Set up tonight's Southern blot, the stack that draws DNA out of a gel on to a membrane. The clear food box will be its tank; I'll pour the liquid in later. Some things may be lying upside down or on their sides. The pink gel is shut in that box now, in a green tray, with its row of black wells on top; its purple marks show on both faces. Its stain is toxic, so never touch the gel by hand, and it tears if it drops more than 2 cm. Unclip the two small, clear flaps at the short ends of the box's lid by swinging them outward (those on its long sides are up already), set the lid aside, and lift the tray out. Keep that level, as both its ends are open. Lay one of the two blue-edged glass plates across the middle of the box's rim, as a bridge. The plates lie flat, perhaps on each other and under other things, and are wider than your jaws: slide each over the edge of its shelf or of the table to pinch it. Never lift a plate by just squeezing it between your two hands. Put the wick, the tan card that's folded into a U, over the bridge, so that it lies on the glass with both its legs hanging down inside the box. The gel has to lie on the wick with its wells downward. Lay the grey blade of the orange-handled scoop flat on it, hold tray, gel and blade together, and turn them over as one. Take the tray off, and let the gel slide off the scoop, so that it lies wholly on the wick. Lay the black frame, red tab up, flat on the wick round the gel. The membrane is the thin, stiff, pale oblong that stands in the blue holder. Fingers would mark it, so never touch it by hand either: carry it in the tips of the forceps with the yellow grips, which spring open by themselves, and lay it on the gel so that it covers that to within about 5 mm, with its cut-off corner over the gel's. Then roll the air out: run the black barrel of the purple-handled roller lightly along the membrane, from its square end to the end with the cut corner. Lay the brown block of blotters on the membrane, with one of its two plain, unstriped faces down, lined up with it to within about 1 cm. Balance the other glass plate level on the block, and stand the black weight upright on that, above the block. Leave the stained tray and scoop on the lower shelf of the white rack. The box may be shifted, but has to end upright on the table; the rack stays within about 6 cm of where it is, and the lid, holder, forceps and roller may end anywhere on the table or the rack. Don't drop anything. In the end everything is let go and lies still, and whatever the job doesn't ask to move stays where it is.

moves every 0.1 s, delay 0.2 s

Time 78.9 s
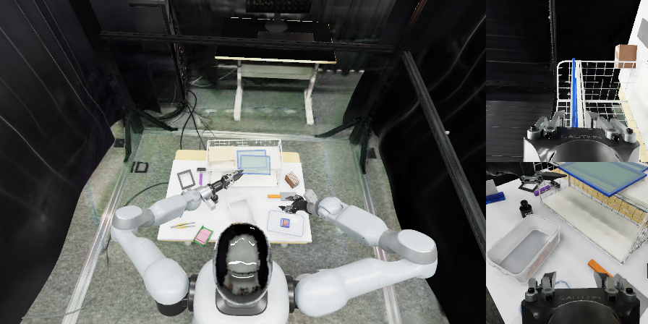C556 R552814403447572545565501576059e636711307 L505801440583500555500600499033e392747344

L500499500500500500478
L500501500500500500495
L500501499500500500495
L500501499500500500495
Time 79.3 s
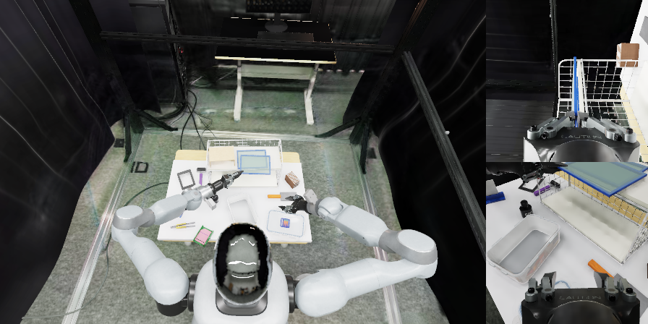C556 R552814403447572545565501576059e636711307 L505800441583500556501600499006e392748344

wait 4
L502491489500499500495
L504481479
L508476470500498499495
L511474468501498498495
L511479470501499498495
L509484470501498499495e488502483
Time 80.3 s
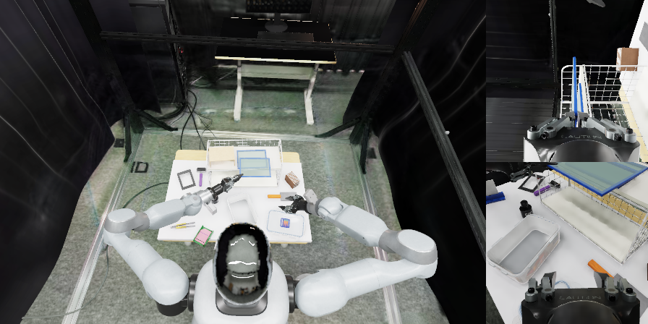C556 R552814403447572545565501576059e636711307 L505796432581501559499600499006e387745339

L507488467501497499495e488504480
L506488475
L503493478501498498495
L498502475501495499495
